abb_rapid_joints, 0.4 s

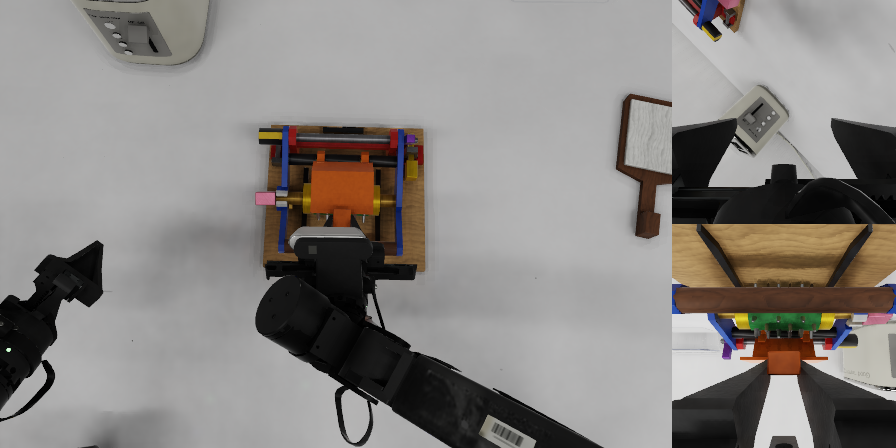R joints 61 101 66 -17 49 43, 319 -2 108, 85 -1 -52, 1 100 0, 22. L joints 9 40 42 -42 16 -41, 245 288 174, 77 -15 -62, -37 68 -63, 87. Camera 160 5 759, 24 0 -97, 2 -100 0
T_ROB_R: MoveAbsJ [60.7,100.5,65.8,-16.9,48.9,43.0], vmax, fine, tool0;
T_ROB_R: g_MoveTo 22.0;
T_ROB_L: MoveAbsJ [8.8,39.7,41.5,-41.9,16.0,-40.6], vmax, fine, tool0;
T_ROB_L: g_MoveTo 86.9;

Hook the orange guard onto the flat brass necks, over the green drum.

T_ROB_R: MoveAbsJ [61.2,101.2,64.2,-17.0,47.8,45.0], vmax, fine, tool0;
T_ROB_R: g_MoveTo 17.9;
T_ROB_L: g_MoveTo 88.2;
